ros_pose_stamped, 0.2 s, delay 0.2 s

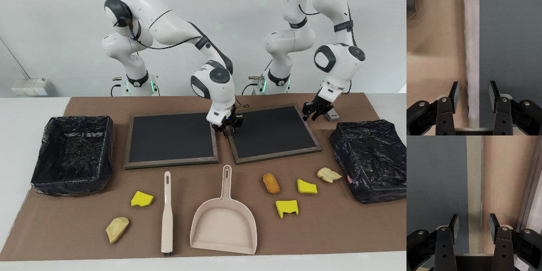R 439 78 44, -4 19 -98, 15 -97 -20, 44. L 372 461 53, 4 -16 -99, 14 -98 16, 45. Camera 1092 -55 889, -60 1 -80, 2 100 0
right_pose: {position: {x: 0.4393, y: 0.0777, z: 0.0437}, orientation: {x: -0.992, y: -0.075, z: 0.014, w: 0.098}}
right_gripper: {position: 0.0442}
left_pose: {position: {x: 0.3722, y: 0.4614, z: 0.0531}, orientation: {x: 0.994, y: 0.071, z: 0.016, w: 0.082}}
left_gripper: {position: 0.0445}

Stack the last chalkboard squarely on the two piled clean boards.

right_pose: {position: {x: 0.4391, y: 0.0775, z: 0.0438}, orientation: {x: -0.992, y: -0.075, z: 0.014, w: 0.098}}
right_gripper: {position: 0.0440}
left_pose: {position: {x: 0.3806, y: 0.4576, z: 0.0452}, orientation: {x: 0.993, y: 0.078, z: 0.009, w: 0.087}}
left_gripper: {position: 0.0439}
